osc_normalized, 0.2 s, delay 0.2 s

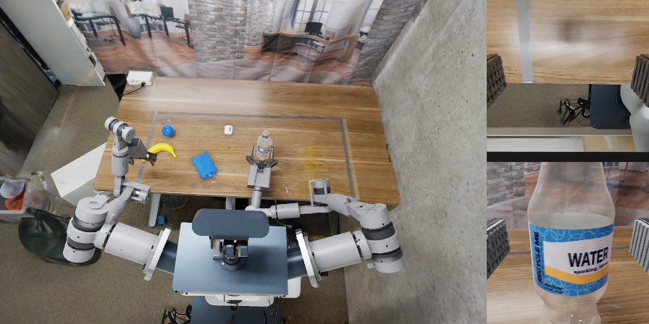R 505 -106 131, 99 -12 7, -12 -99 0, 79. L 389 428 157, 4 -1 -100, 0 -100 1, 81. Camera -150 -27 1259, 46 1 -89, 4 -100 1

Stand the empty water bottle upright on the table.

[-0.149, 0.007, 0.110, -0.001, 0.001, 0.000, -0.99, 0.000, 0.000, 0.000, 0.000, 0.000, 0.000, -1.00]
